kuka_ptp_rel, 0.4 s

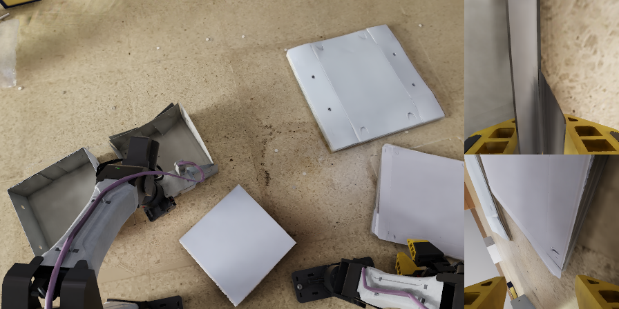R joints -123 101 41 -69 -47 -38, 33 -403 54, 85 -4 -53, -51 19 -84, 49. L joints -15 92 51 -45 6 51, 257 142 37, 5 -12 -99, -92 -39 0, 21. Camera 62 6 812, 34 -6 -94, -19 -98 0

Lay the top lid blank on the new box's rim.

R: PTP_REL {A1 -0.09, A2 0.02, A3 -0.20, A4 -0.12, A5 -0.13, A6 -0.01}
R: GRIP(48.4)
L: PTP_REL {A1 3.00, A2 -5.87, A3 9.94, A4 -15.89, A5 -0.16, A6 -0.55}
L: GRIP(22.0)
